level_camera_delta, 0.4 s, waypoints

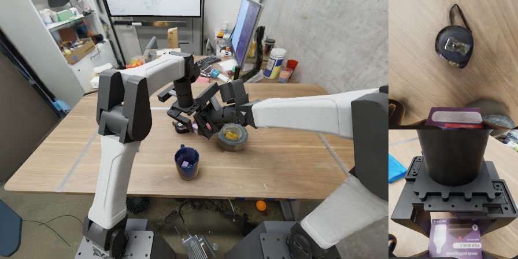R 38 445 428, -63 59 51, 59 -7 81, 66. L 9 444 448, 10 99 1, 60 -7 80, 74. Camera 545, -1 73 69, 100 1 0

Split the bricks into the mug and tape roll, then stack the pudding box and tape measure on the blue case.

R500504497499499499461 L500499501501500499459
